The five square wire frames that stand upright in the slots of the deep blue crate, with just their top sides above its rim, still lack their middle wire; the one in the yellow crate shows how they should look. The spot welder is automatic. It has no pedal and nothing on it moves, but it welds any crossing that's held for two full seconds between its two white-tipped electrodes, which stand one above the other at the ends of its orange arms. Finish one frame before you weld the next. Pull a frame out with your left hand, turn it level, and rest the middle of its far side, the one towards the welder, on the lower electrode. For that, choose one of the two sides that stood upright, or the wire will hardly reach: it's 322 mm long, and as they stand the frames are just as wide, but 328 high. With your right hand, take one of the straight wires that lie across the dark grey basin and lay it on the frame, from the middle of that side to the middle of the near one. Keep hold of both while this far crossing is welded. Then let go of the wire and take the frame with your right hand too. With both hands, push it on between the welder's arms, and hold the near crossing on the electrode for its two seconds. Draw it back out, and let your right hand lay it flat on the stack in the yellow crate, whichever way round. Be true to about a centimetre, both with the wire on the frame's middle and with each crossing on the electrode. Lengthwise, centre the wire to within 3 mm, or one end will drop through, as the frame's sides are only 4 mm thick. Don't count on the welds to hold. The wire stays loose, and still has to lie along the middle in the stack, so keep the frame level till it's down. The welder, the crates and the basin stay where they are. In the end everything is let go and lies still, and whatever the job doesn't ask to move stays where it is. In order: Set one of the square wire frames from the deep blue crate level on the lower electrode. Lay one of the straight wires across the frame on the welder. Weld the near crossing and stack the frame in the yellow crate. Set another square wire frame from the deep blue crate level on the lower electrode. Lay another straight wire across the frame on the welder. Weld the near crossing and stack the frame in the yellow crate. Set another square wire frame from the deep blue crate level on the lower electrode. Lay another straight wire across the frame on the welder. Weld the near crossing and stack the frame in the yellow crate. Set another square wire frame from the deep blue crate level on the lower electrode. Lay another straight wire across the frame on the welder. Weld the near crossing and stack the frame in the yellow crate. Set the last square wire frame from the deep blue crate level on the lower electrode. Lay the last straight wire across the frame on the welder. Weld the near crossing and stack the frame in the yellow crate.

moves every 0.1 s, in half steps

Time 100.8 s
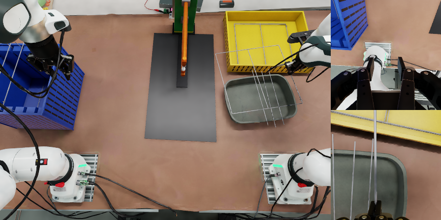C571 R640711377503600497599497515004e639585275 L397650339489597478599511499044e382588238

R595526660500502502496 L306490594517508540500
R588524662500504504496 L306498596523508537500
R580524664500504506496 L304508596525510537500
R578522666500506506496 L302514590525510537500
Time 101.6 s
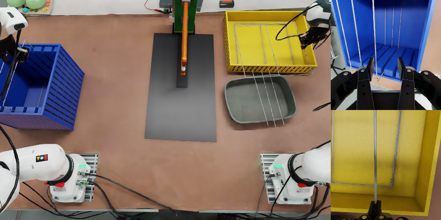C571 R668718418505600497600495504004e639600316 L345657358462593498593538498044e383588239

R552526669500508508496 L403598526508506516500
R546526667502508508496 L423600522504506512500
R535536649502506508496 L437584523502506510500
R523546631504506508496 L445570525502504510500
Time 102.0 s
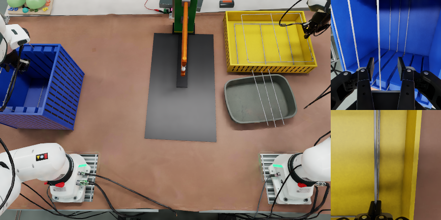C571 R678723438505600495600495498004e642616332 L336672357460592500592540497044e383588240

R508562600504504508496 L453550529502504508500
R494574576504502508496 L459538531502502508500
R483576552504500508496 L465522531502502508500
R477572538504500510496 L471510531502502508500
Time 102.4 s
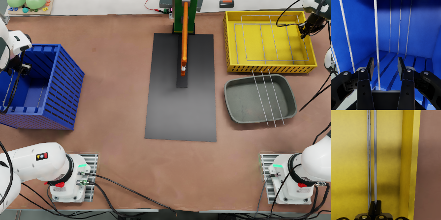C571 R681735445505600494600495497004e645630340 L334678357460592500592540497044e383587242

R475566533506500510496 L473502531502500508500
R475562531508500508496 L475500531502500508500
R477560532508500508496 L475500529502500508500
R477562530508500508496 L475500529502500508500
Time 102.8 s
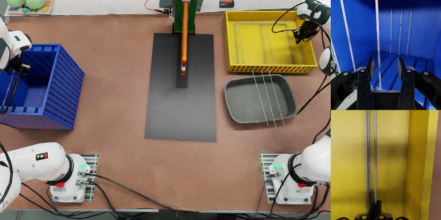C571 R681746445505600494600495498004e646635342 L333678358459591501591541496044e382587242

R477548530508502508496 L479500528502500508500
R477536530508502508496 L488500522
R477516530508502508496 L494498516
R477500530508500508496 L500494510
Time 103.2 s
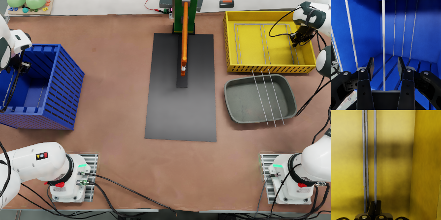C571 R681753445505600493600495497004e646639344 L331679361457590501590543497044e382586245

R477492530508500508496 L502494504
R477492528508500508496 L502494500
R477494528508500508496 L500496494
R477494526506500508496 L500498492
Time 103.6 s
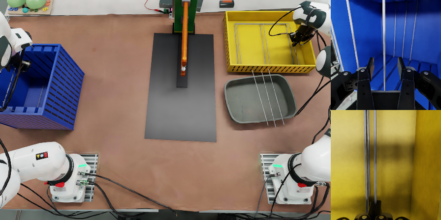C571 R680752446504600495600496497004e646639344 L331678362456590502590544497044e382586247

R482496522506500506496 L500498492
R488498516504498504496 L500498492
R496500508 L500498492
L500498492
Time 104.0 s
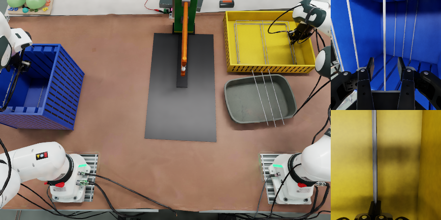C571 R678752449502600497600498496004e646640344 L331678362456590501590544497044e382586247

L500498494
L500498494
L502498496
L502498496
